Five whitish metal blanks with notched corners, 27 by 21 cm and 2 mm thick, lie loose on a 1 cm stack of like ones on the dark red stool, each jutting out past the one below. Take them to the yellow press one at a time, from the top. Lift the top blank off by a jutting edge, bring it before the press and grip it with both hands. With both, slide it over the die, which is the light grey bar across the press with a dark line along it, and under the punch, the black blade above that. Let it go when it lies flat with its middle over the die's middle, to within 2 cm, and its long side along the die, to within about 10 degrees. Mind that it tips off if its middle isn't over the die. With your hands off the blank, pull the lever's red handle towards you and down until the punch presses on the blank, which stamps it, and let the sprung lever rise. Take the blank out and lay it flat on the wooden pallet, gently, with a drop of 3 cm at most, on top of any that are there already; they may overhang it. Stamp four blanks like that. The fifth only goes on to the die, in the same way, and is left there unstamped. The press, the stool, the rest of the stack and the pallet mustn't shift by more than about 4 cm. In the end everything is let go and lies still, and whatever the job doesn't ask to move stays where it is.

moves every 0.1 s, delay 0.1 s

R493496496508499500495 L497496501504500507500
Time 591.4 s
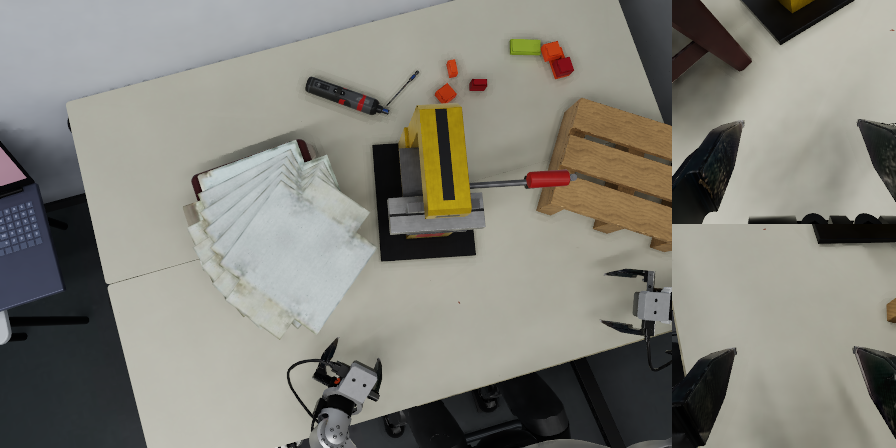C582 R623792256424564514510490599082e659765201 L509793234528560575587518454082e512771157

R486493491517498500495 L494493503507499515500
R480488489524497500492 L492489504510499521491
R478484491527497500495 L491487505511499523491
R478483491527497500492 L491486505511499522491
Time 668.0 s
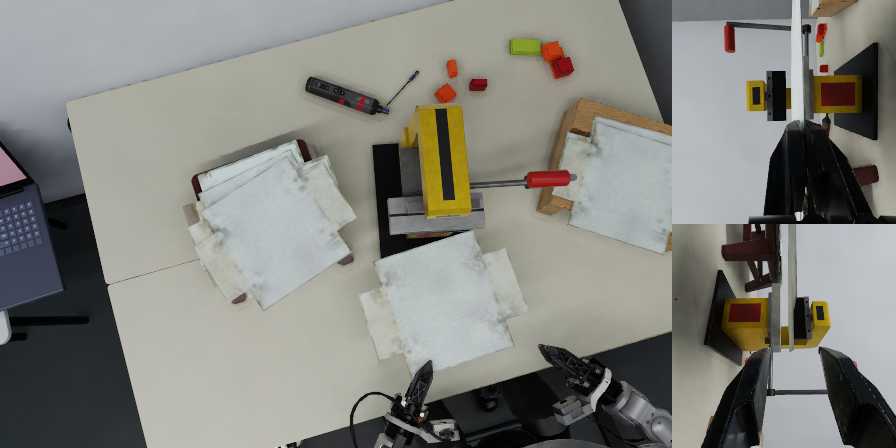C582 R587773235419499558501400501033e656771176 L541773230540500592499600501002e521772144

R498500497 L519500506501501498499
R499499498 L517499505
L514500503501501499499
L512499502
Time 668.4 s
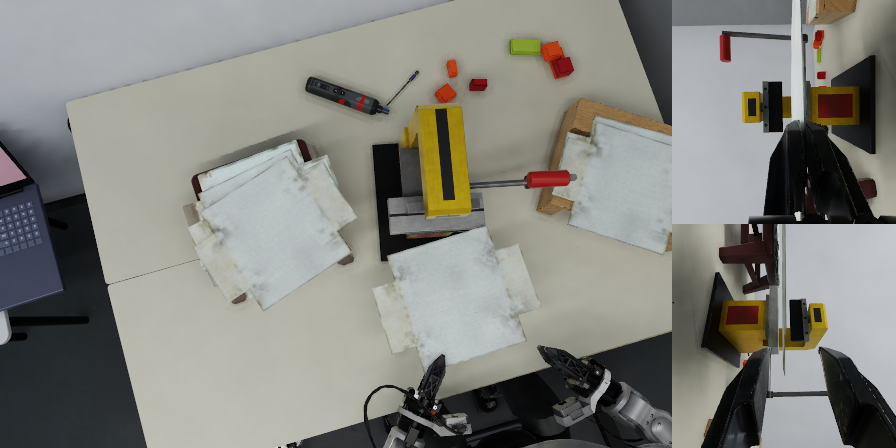C582 R587772234418499557501400500033e655771175 L547774232541500591499600500002e522776146

L511498502
L510497502
Re495505496 L510497502502501498499
Re495505496 L510497502502501498499
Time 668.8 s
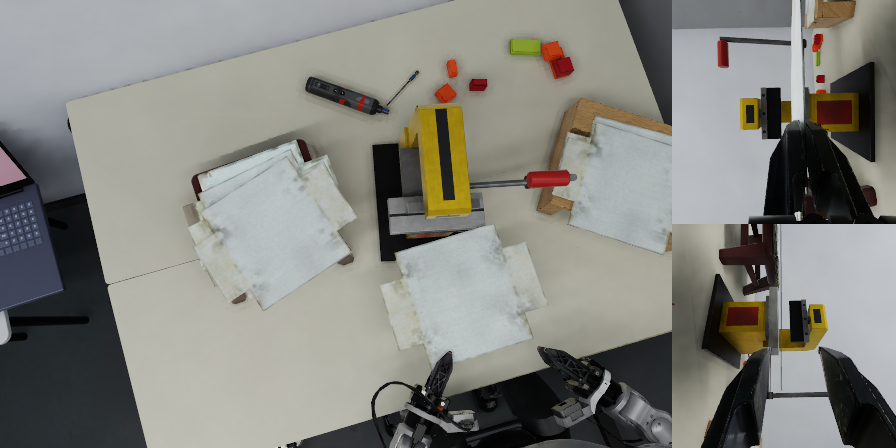C582 R587772234418499557501400501033e655772175 L550775233542501591498600500002e523778147

L507496501
R500502500 L504496500
L502496499
L502495499
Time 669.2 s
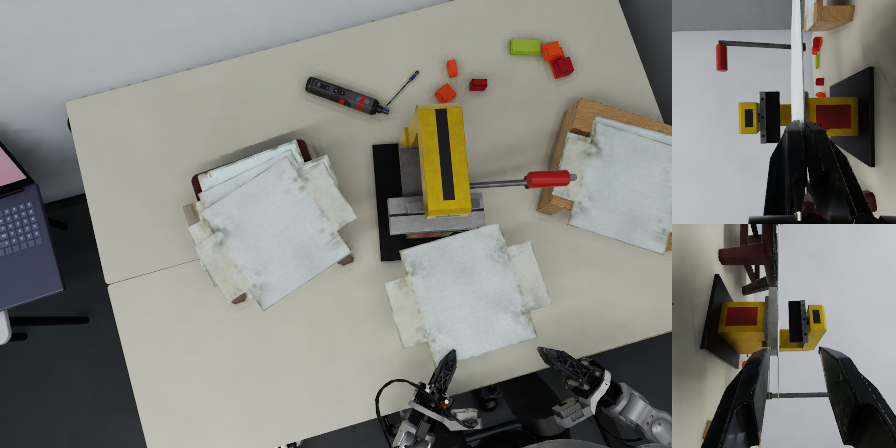C582 R587772234418499557501400500033e654772174 L551775234543501590498600500002e524778148

L502495499
L502495499
L502495499
L502497499
hold
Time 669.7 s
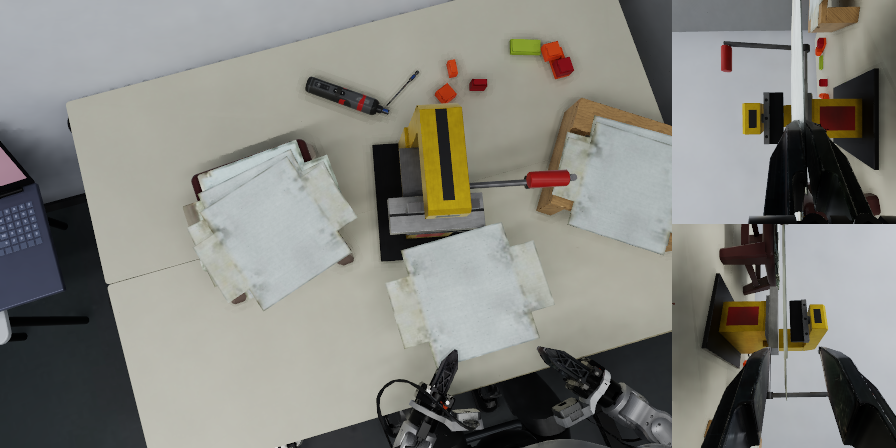C582 R587773234418499557501400500033e654773174 L551774233543499590500600502002e524779148

hold
hold
hold
R492501509
R484502519
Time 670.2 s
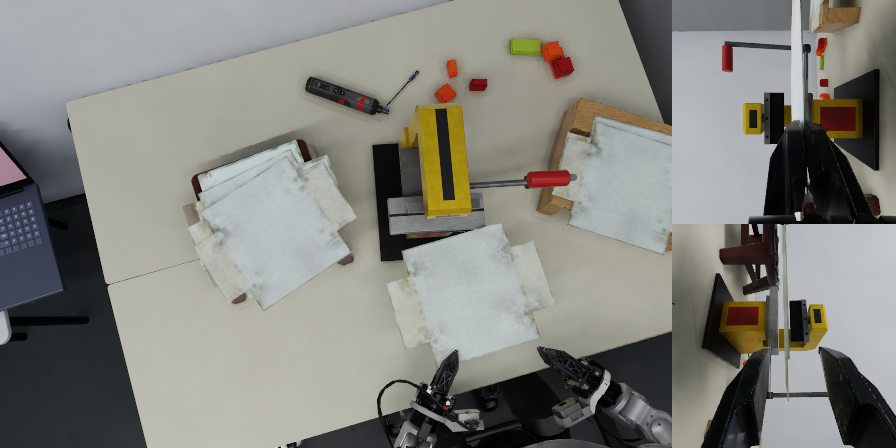C582 R586773235418500557501400501033e653774176 L551774233543498590500600502002e524779148

R480502520500500500493
R480505516498500499493
R485505510498500499492
R489504507
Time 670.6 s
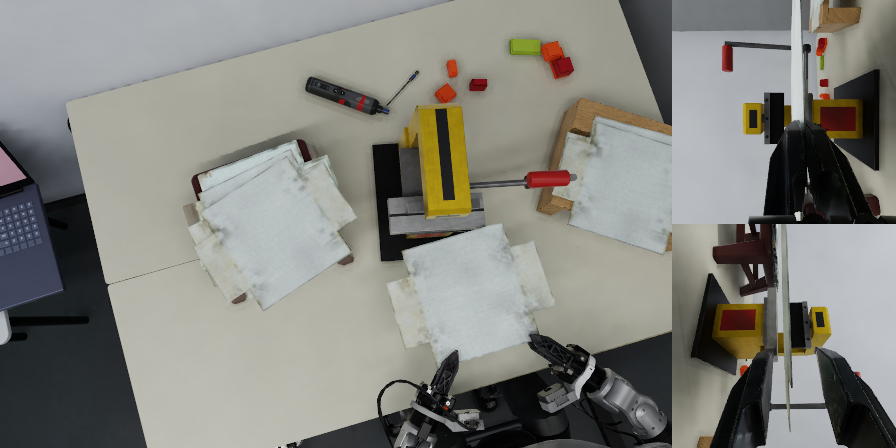C582 R579773241418499557502400500026e649781182 L551774233543498590500600502002e524779148

R495503503499500500475
R497501501500500500477
R499499500500500500490
R499498500
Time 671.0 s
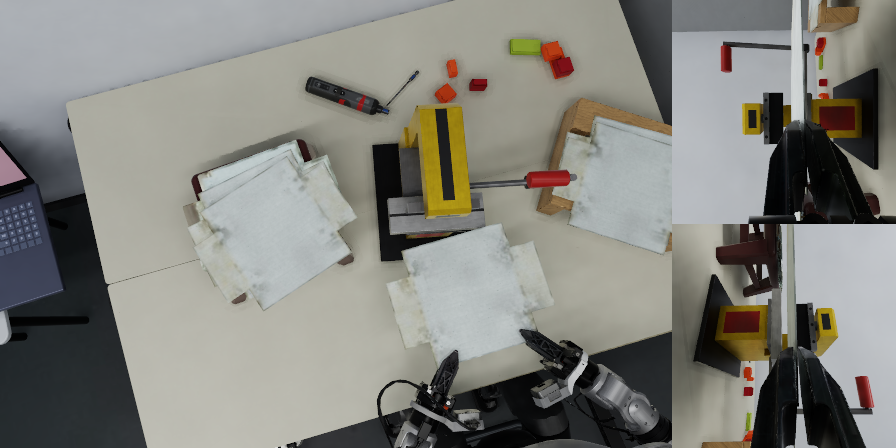C582 R578774242418500557501400502002e647783185 L551774233543499590499600501002e524779149

R499498500
R499498500
R494498510500501501499 L495499511500502499499
R490498519500503501499 L489499523500504499499
R486500527500505500499 L485500533500506499499
R486503529499506500499 L483504535498506499499
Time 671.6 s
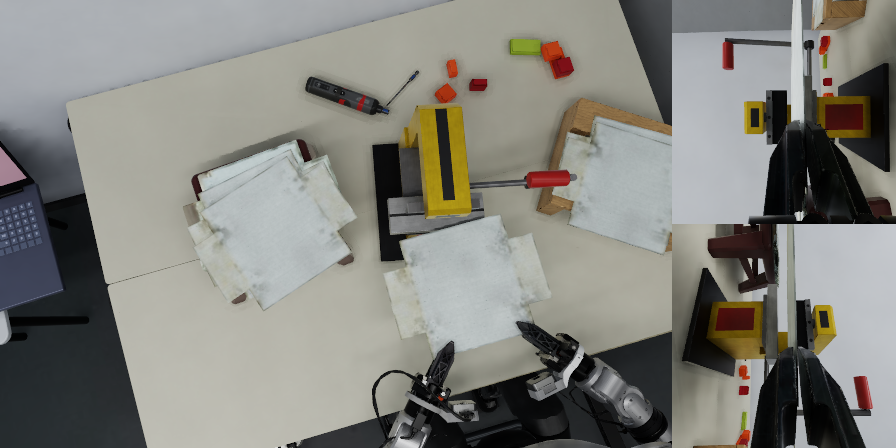C582 R576773248420499560501400500002e644785189 L548773240546497589499600503002e520779155

R485503531499506499499 L482504537498506499499
R489504521499504499499 L487504525498504499499
R489503521499504499499 L487503525498504499499
R487502524500504500499 L485502529499505500499
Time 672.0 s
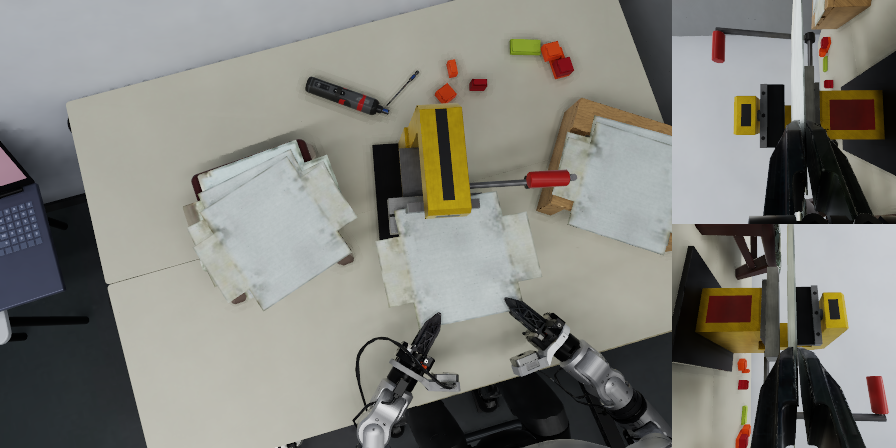C582 R572774256424501565500400502002e637789197 L544774251550499586500600501002e515778169

R484499530501505501499 L482499537500506500499
R488501522500504500499 L485501526499505500499
R487501522500504500499 L485502526499505500499
R485499525501504500499 L483499530500505500499
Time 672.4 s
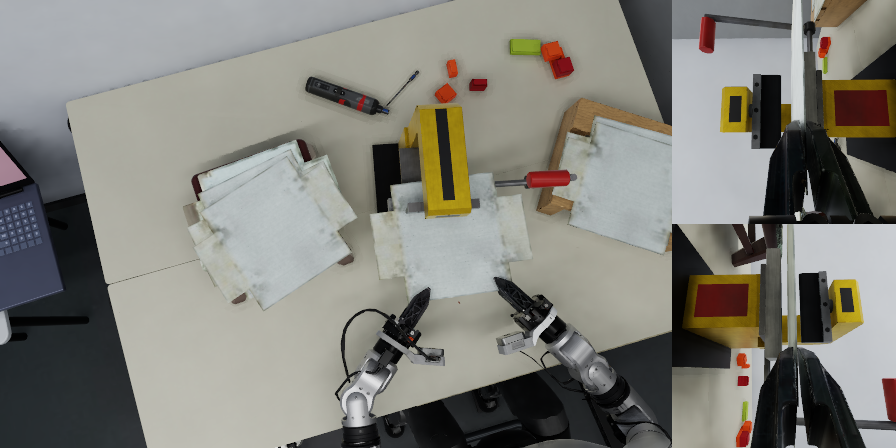C582 R568775266428502570500400503002e631790203 L540775262556499583500600501002e513775182

R487497523501503500499 L485498527500505500499
R489504517500503499499 L487505520499504500499
R490507514500502500499 L488508517499503500499
R493505511 L491506513
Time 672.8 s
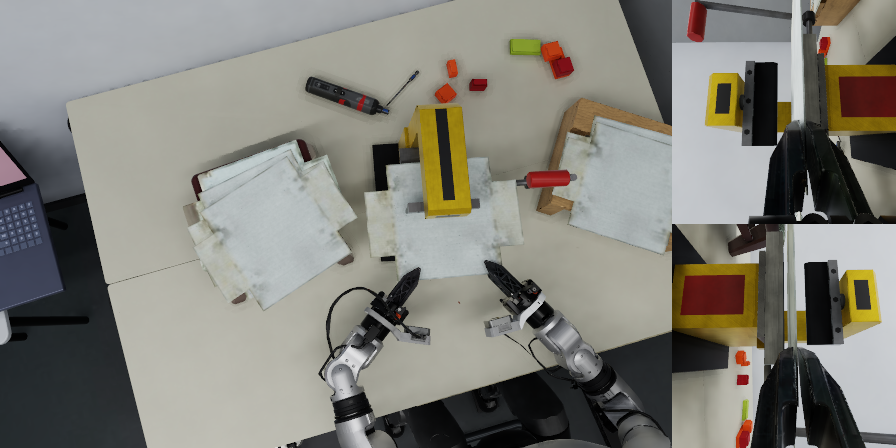C582 R564776273432502573500400503002e626790208 L536776270561499579500600501002e513770193

R495504507 L493505507
R497501503 L495502503
R498500502 L496501502
R498500501501500500524 L497501501499500501523
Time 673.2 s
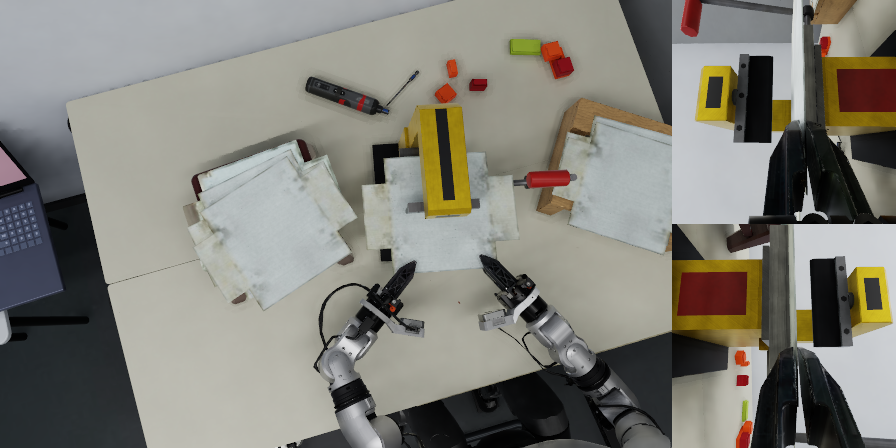C582 R563777274432500573501400501002e625789209 L535777272561498579501600502002e515767198

R499500501501500499524 L497500501499500501523
R499499501501500500516 L496502502498499502516
R499497501 L496504502498499503500
R499497501 L496503502498499503500
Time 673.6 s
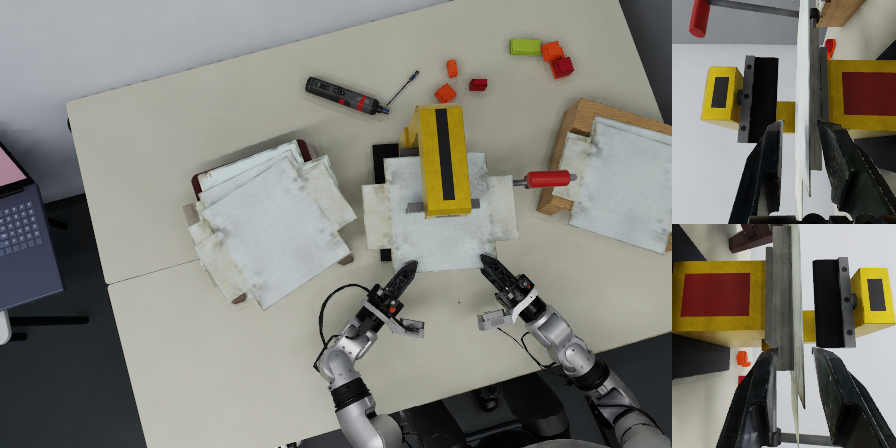C582 R563778274432501573501400502024e624789209 L535776272562495578503600503024e515767199

R499497501 L496503502498499503500
R500497500 L497502501
R506498486500500500506 L489501489499499501508
R512499473500500500506 L481500477500499501508
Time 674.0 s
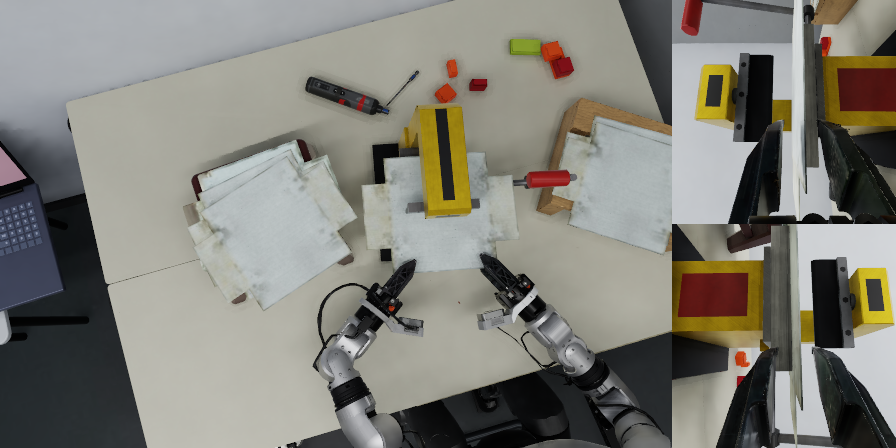C582 R563777274432500573501400502026e626790207 L534778271561499579500600501027e514767197

R517494466500500500508 L471496474501495500507
R518487467501500500505 L466492479502491499500
R513487476 L472491487503492499500
R514478489 L471491491503490499500
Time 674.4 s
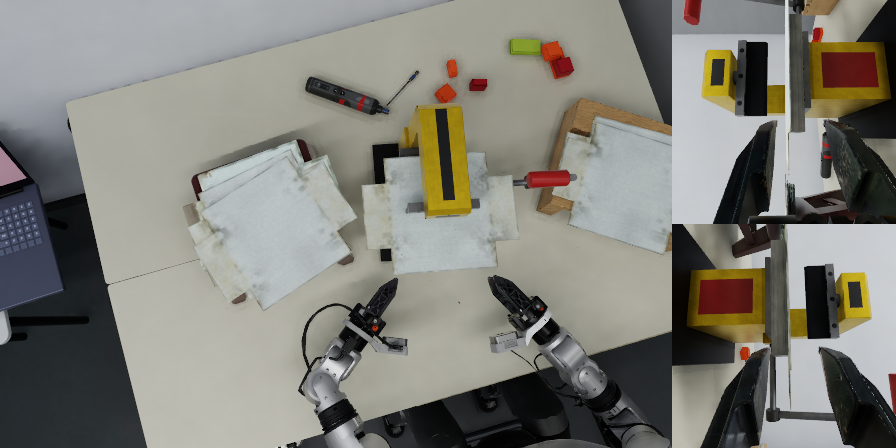C582 R569775263432500573502400502033e630791200 L524779263556500583500600500034e510768189

R516471499 L469493492502487499500
R521465504 L463495491501485499500
R519465511499501500505 L463492493502485499500
R517468518499501499505 L462493493502484500500
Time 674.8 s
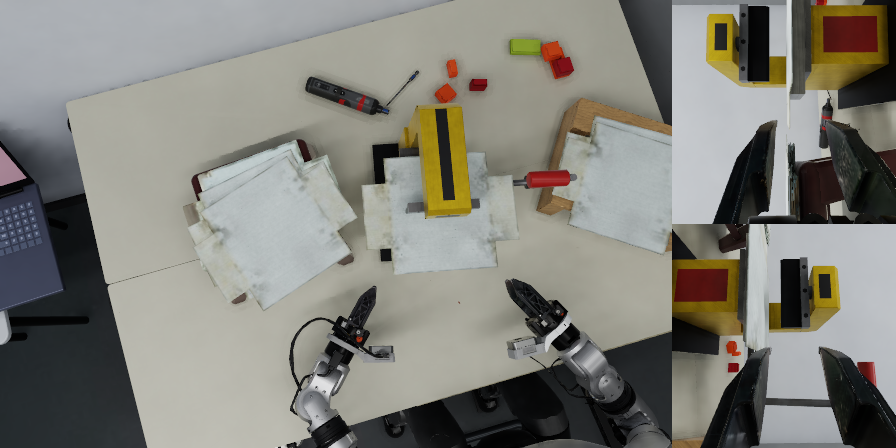C582 R574763264432499574501400500035e633789204 L514778261544500590500600500034e508768183

R516470523 L461495491502484500500
R516474527497502500500 L461493491502484500500
R515477530496502500500 L461493491502484500500
R515478533496502500500 L461494491501484500500
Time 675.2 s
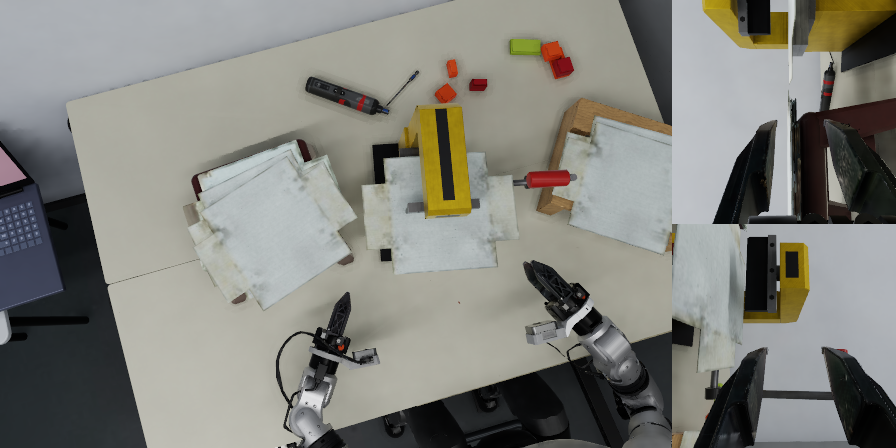C582 R578752272432499574501400499038e634784214 L502778258527499596500600501034e508768178

R515478533497502499508 L461494491501484500500
R514478533497502499508 L460494490501484500500
R514479531497502500505 L462495490501485500500
R511487523497502500500 L471496492501489500500
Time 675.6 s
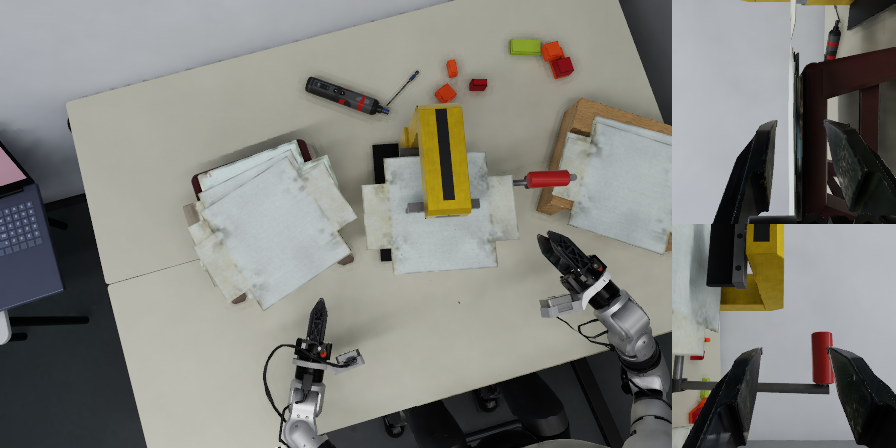C582 R582742282433501574500400501046e634777223 L491777256511499599500600501034e507768175

R511490520498501500505 L475497492501490501500
R510489518499501500505 L477498492500491501500
R510487517 L477497492500491501500
R508489514 L481496494501493500500
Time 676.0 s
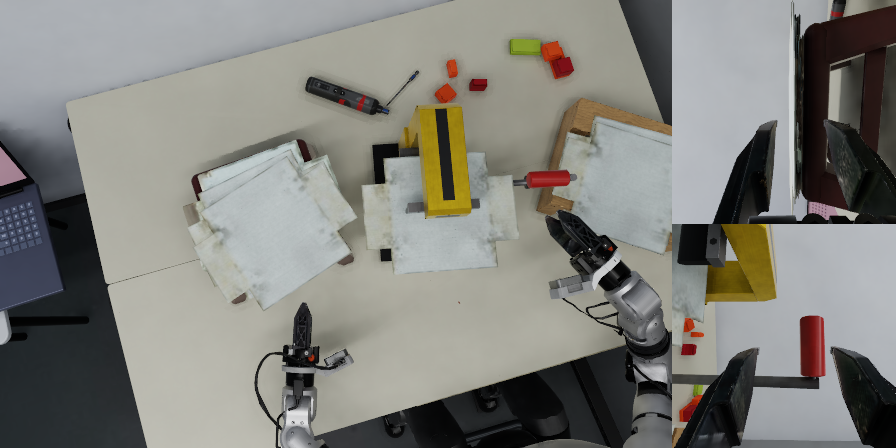C582 R584739288433502574500400502050e634772227 L485777254502499600500600501034e507768175

R508491512 L483497494500494500500
R507491510 L485497494500495500500
R507492509 L487496495501495501500
R507492509 L487496495501495501500
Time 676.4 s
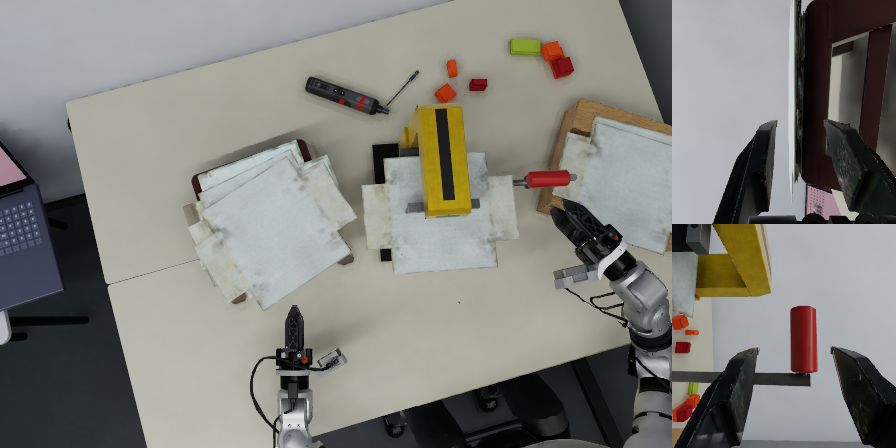C582 R584737291433502574499400503050e633769230 L481777253497499600500600501034e507767174

R507492509500502500500 L487496495501495501500
R507491508 L489498495500496501500
R506494506 L490497495500496501500
R505497504 L492497496
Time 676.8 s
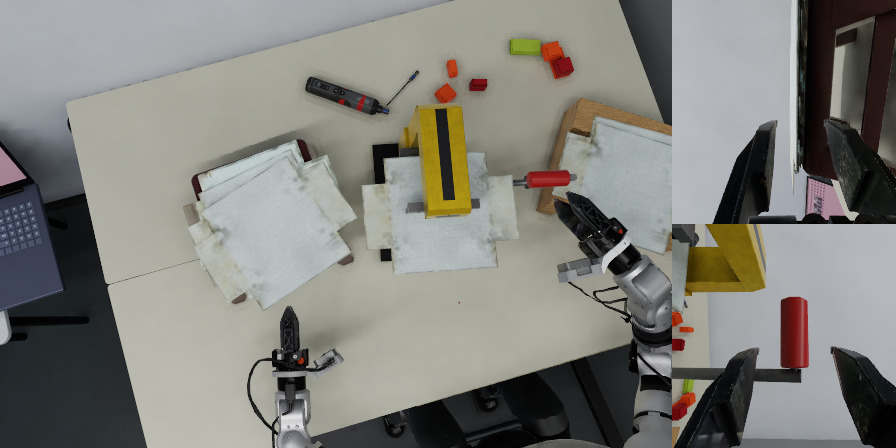C582 R586735293434502575499400503050e633767231 L479777253494499600500600501034e507767174

R504498502 L494497497
R503497501 L495497497
R503497501 L495497497
R503497501 L495497497
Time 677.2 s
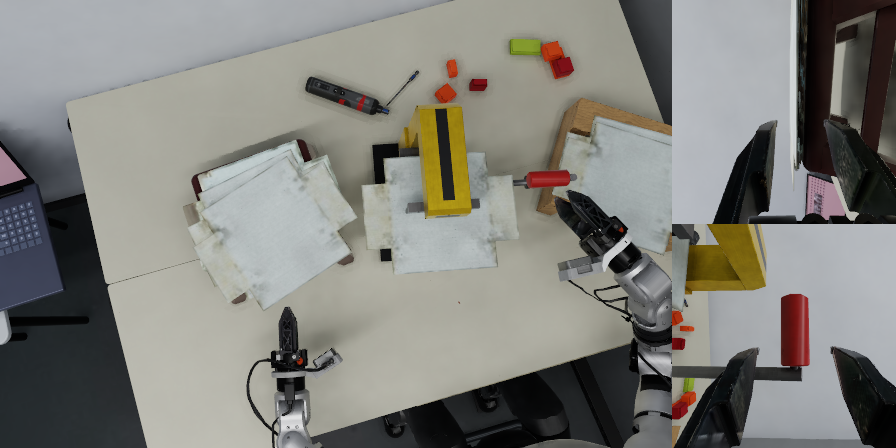C582 R586735293434503575499400503050e633767231 L478777253493499600499600501034e507767174

R503497501 L496498497
R502498501 L498499498
R502499501 L499500499
hold
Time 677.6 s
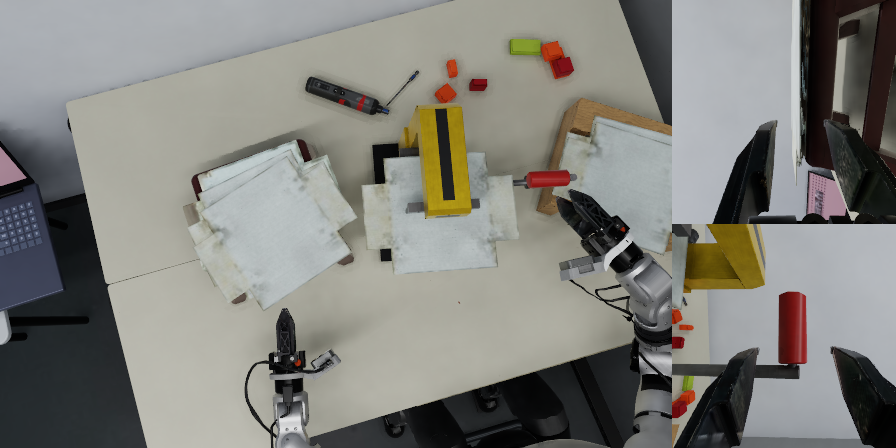C582 R586734294434503575499400503050e633766231 L477776252492498600499600501034e507767174

hold
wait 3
R490500511
R480500522
R482503519
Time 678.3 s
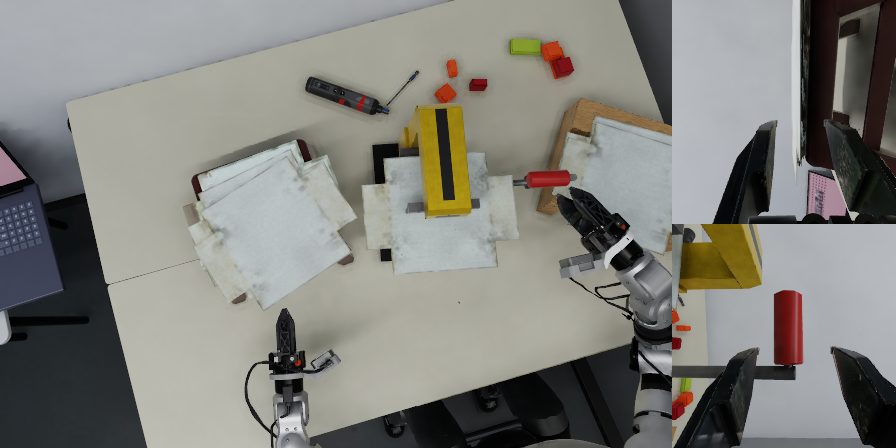C582 R584732297434500575502400502050e632765232 L477776252492498600499600501034e507767174

R485509517498500498492
R486506515499500498492
R485504513500500499492
R489505510
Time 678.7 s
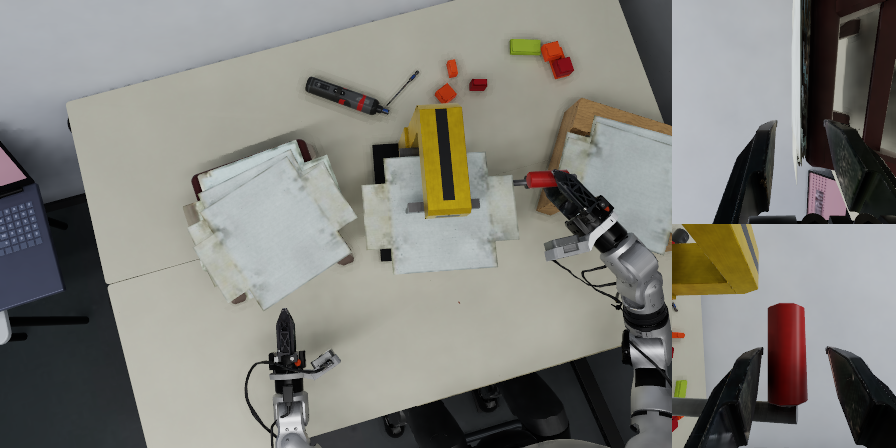C582 R579734302434502575501400504042e627761235 L477776252492498600499600502034e507767174

R493504505500500499460
R495501501500499499460
R496500499501499499475
R496499498501499500477
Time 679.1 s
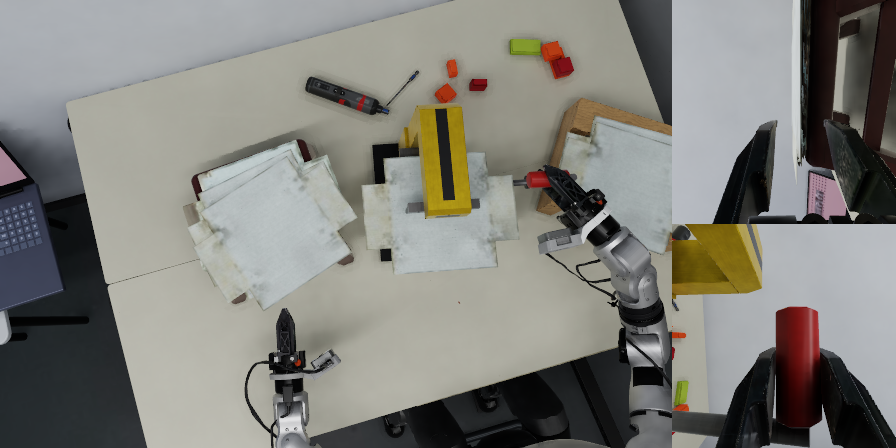C582 R579735304435503576500400504024e626760236 L477776252492498600499600502034e507767174

R496499499501499499477
R496499499501499499477
R497503484
R498507470
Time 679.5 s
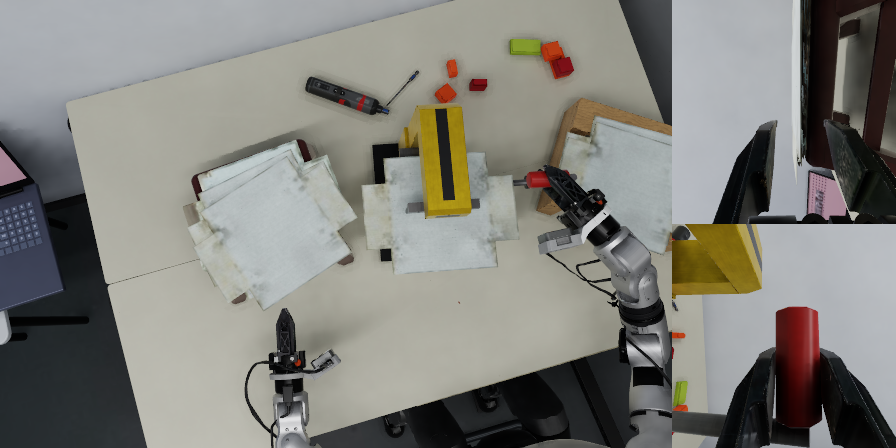C582 R579735303435503576500400504024e627762235 L477776252492498600499600502034e507767174

R497505471
R497509470
R498513467
R498517460
